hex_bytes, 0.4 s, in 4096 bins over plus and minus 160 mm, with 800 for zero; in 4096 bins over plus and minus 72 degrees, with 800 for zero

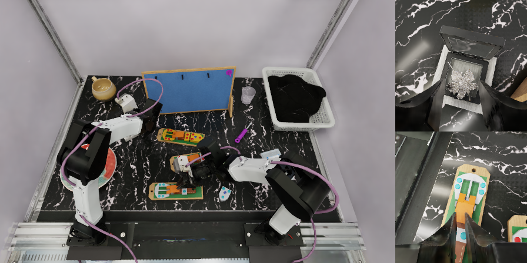R -52 820 285, -87 42 -27, -29 0 96, 8. L -275 825 560, -66 50 56, 66 3 75, 44. Camera 889, 2 84 54, 100 -2 0

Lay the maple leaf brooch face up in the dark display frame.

800800800800800800E7A79F7F28668148018109CD
